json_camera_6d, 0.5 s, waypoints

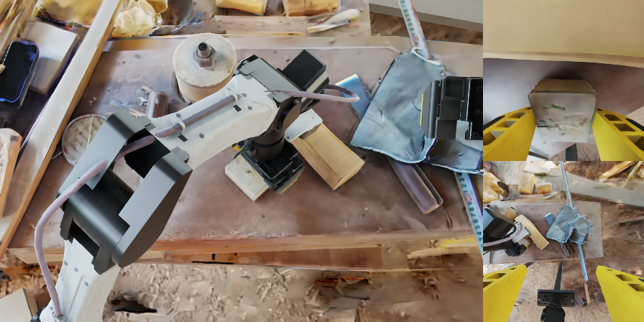R 271 -56 672, 0 -11 99, 100 4 0, 94. L 33 2 958, 0 36 93, 67 69 -27, 66. Camera 927, 0 -35 -94
{"right": {"position": [0.271, -0.056, 0.672], "rotation": [0.038, -0.993, -0.114, 0.999, 0.038, 0.001], "gripper": 0.094}, "left": {"position": [0.033, 0.002, 0.958], "rotation": [0.744, -0.626, 0.235, 0.668, 0.694, -0.266], "gripper": 0.066}}

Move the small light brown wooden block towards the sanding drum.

{"right": {"position": [0.271, -0.056, 0.672], "rotation": [0.038, -0.993, -0.114, 0.999, 0.038, 0.001], "gripper": 0.094}, "left": {"position": [0.018, 0.004, 0.920], "rotation": [0.743, -0.625, 0.240, 0.670, 0.696, -0.260], "gripper": 0.026}}
